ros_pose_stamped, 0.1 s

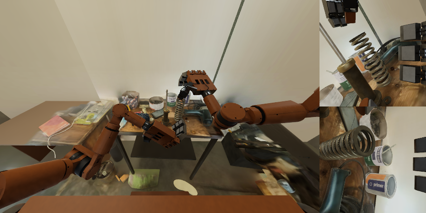R 625 -155 256, 23 26 -94, -77 63 -1, 92, tips -132 -38 142, -197 -143 126, -174 -174 123, -148 -200 110. L 493 -38 106, 99 -11 0, -11 -97 24, 66, tips -134 55 133, -158 129 129, -134 157 128, -107 181 117. Base. Head 0 36. Camera 82 1 543, 81 0 -59, 0 -100 0
right_pose: {position: {x: 0.6255, y: -0.1549, z: 0.2556}, orientation: {x: -0.422, y: 0.889, z: 0.072, w: 0.161}}
right_gripper: {position: 0.0922}
right_thumb: {thumb_x: -0.1322, thumb_y: -0.0382, thumb_z: 0.1421}
right_index: {index_x: -0.1968, index_y: -0.1429, index_z: 0.1258}
right_middle: {middle_x: -0.1744, middle_y: -0.1741, middle_z: 0.1229}
right_ring: {ring_x: -0.1484, ring_y: -0.1998, ring_z: 0.1101}
left_pose: {position: {x: 0.4927, y: -0.0383, z: 0.1057}, orientation: {x: 0.705, y: 0.046, z: 0.697, w: 0.122}}
left_gripper: {position: 0.0656}
left_thumb: {thumb_x: -0.1335, thumb_y: 0.0547, thumb_z: 0.1327}
left_index: {index_x: -0.1581, index_y: 0.1291, index_z: 0.1291}
left_middle: {middle_x: -0.1343, middle_y: 0.1575, middle_z: 0.1284}
left_ring: {ring_x: -0.1073, ring_y: 0.1806, ring_z: 0.1171}
base: {forward: 0.0000, left: 0.0000, turn_left: 0.000}
head: {pan: 0.000, tilt: 0.628}

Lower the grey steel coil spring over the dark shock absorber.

right_pose: {position: {x: 0.6275, y: -0.1537, z: 0.2367}, orientation: {x: -0.417, y: 0.893, z: 0.072, w: 0.153}}
right_gripper: {position: 0.0913}
right_thumb: {thumb_x: -0.1319, thumb_y: -0.0382, thumb_z: 0.1422}
right_index: {index_x: -0.1964, index_y: -0.1426, index_z: 0.1259}
right_middle: {middle_x: -0.1740, middle_y: -0.1737, middle_z: 0.1231}
right_ring: {ring_x: -0.1480, ring_y: -0.1994, ring_z: 0.1103}
left_pose: {position: {x: 0.4931, y: -0.0380, z: 0.1061}, orientation: {x: 0.705, y: 0.046, z: 0.697, w: 0.122}}
left_gripper: {position: 0.0644}
left_thumb: {thumb_x: -0.1333, thumb_y: 0.0545, thumb_z: 0.1329}
left_index: {index_x: -0.1574, index_y: 0.1285, index_z: 0.1292}
left_middle: {middle_x: -0.1335, middle_y: 0.1567, middle_z: 0.1285}
left_ring: {ring_x: -0.1068, ring_y: 0.1801, ring_z: 0.1172}
base: {forward: 0.0000, left: 0.0001, turn_left: 0.002}
